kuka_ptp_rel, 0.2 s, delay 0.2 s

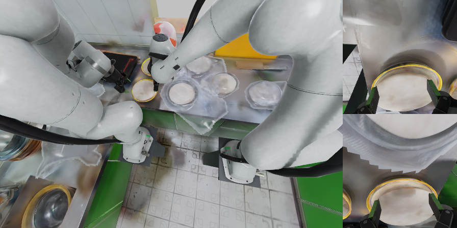R joints 19 35 36 -114 -16 152 144, 361 253 287, -5 27 -96, -99 -17 0, 88. L joints 27 -5 4 -158 -26 145 -46, 327 447 288, 5 -27 -96, 99 16 0, 88. Camera -91 10 924, 37 14 -92, 16 -98 -9

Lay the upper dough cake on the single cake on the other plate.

R: PTP_REL {A1 2.63, A2 0.75, A3 -2.02, A4 2.13, A5 -1.60, A6 -2.66, A7 1.90}
L: PTP_REL {A1 -0.39, A2 0.88, A3 -1.09, A4 -0.80, A5 2.33, A6 3.19, A7 -3.16}
